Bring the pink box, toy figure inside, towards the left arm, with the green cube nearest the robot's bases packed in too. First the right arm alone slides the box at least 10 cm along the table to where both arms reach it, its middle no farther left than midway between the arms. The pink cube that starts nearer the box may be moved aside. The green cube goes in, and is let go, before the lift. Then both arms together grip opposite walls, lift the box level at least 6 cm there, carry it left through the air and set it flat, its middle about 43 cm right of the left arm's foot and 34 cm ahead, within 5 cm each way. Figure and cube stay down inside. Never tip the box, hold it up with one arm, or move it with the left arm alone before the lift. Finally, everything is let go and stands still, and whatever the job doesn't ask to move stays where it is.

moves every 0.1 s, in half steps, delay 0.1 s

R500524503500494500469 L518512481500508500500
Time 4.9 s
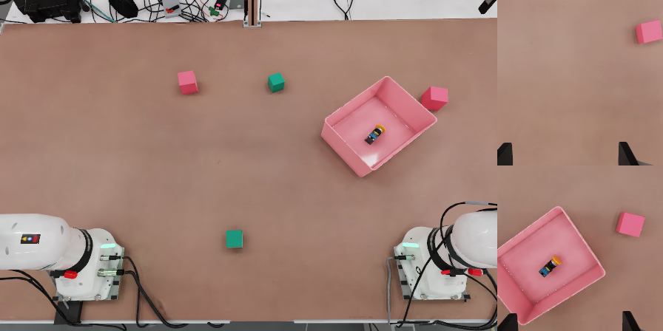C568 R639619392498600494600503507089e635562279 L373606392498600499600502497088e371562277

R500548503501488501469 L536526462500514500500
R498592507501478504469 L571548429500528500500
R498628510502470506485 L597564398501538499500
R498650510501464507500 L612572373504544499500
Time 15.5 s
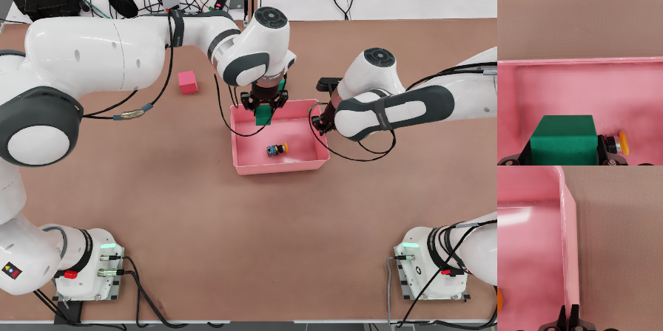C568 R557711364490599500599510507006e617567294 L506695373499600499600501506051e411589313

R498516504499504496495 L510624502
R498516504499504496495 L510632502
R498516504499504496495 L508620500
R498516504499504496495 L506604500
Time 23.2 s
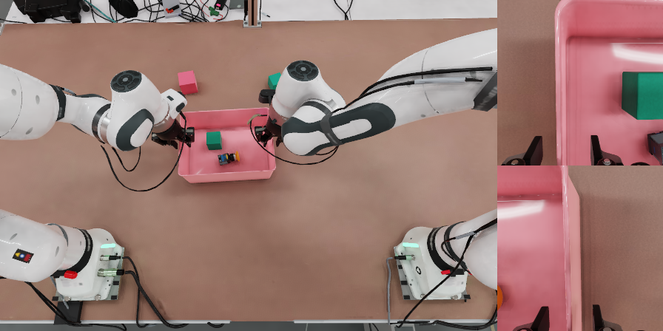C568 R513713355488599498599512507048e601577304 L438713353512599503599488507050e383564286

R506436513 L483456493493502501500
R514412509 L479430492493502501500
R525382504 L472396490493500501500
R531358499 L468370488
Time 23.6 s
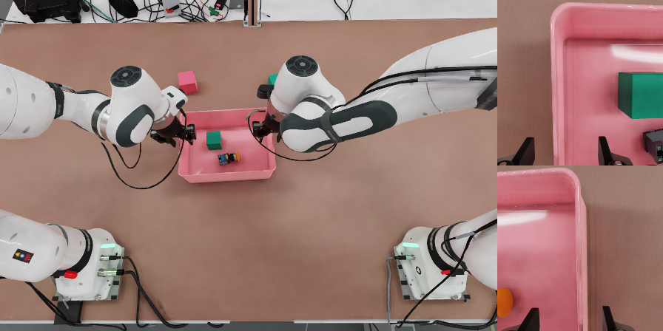C568 R511708357488599499599512507058e602576303 L439710354512599502599488506057e383564284

R536352495 L463364485
R536356489 L463368482
R531398486 L467408481
R525436483 L473446479
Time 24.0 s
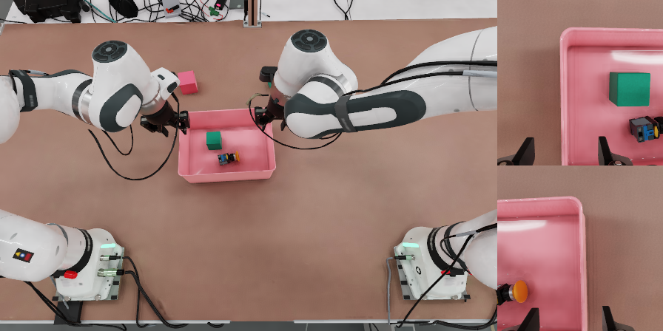C568 R513690359489599502599511506058e607570296 L437692355511599502599489507057e378561270

R521468484 L479478479493502498500
R518486484 L481496479493502498500
R519488486 L481500479493502498500
R518488487 L480500480493500498500
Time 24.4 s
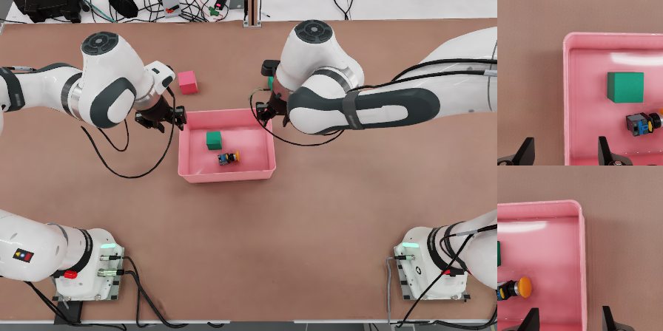C568 R514686358489599502599511505058e610569293 L436687355511599503599489506057e376561265

R516486488 L481500485494500500500
R513486491 L485496489
R512488492 L491494492
R507492493 L496492493
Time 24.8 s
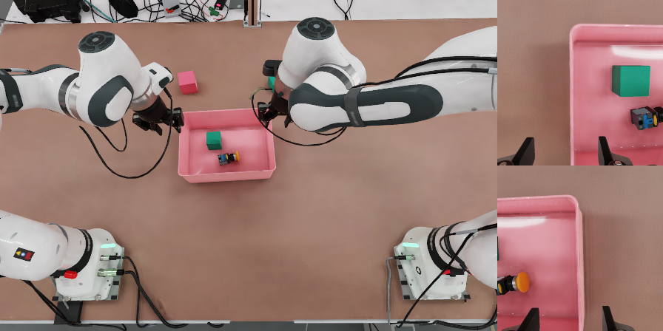C568 R515685357489599500599511506058e610568293 L434688353512599500599488506057e376561265

R504496496 L499494496
hold
hold
R497504503 L504502499
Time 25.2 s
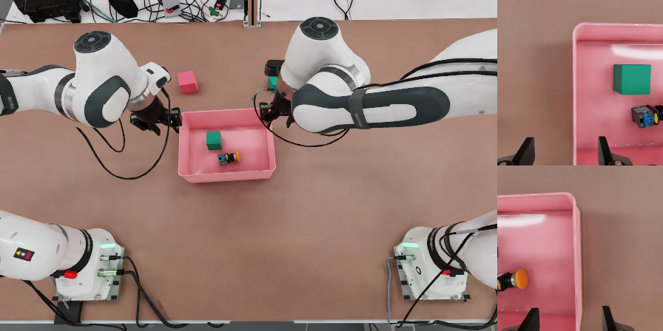C568 R517684356489599500599511506058e611567291 L433687353512599500599488506057e376561263

R497502503 L506504500
R497502503 L504504502
R497502503 L503504503
R497502503 L503502503
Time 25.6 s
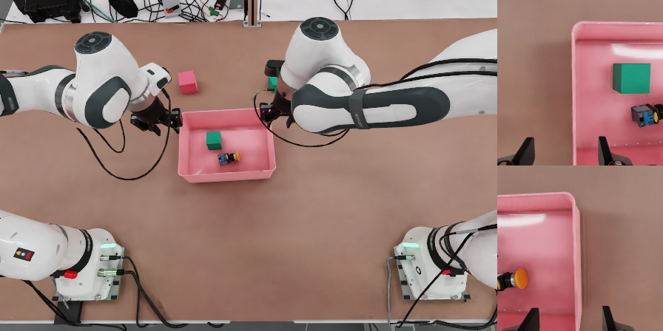C568 R517684356489599500599510506058e611567291 L434687352511599500599489506057e376561262

R497502503 L503502503
R497502503 L503502503
R497502503 L503502503
R497502503 L503502503
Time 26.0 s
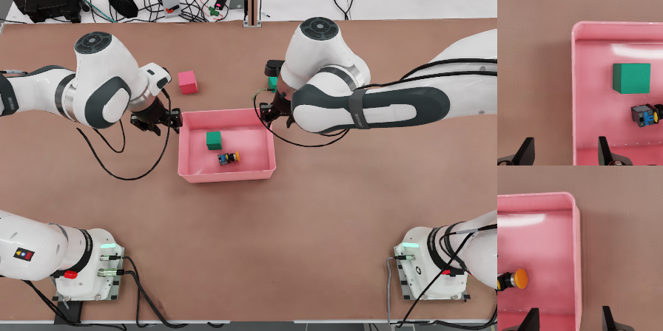C568 R517684356489599500599510506058e611567291 L434687352511599500599489506057e376561262

R497502503 L503502503
R497502503 L503502503
R497502503 L503502503
R497502503 L503502503
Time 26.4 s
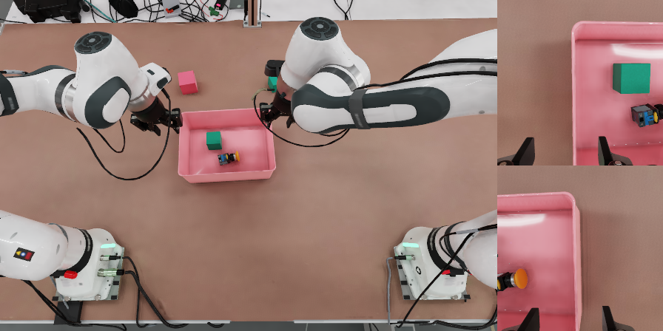C568 R517684356489599500599510506058e611567291 L434687352511599500599489506057e376561262

R497502503 L503502503
R497502503 L503502503
R497502503 L503502503
R497502503 L503502503
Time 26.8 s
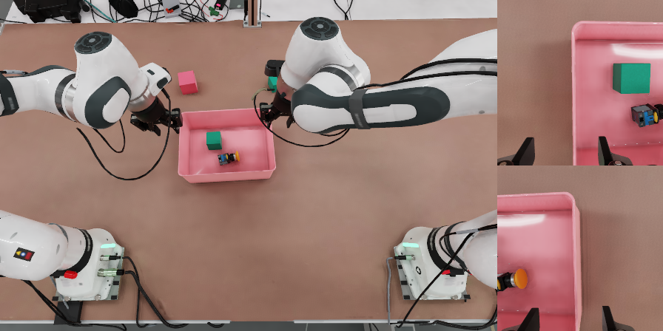C568 R517684356489599500599510506058e611567291 L434687352511599500599489506057e376561262

R497502503 L503502503
done
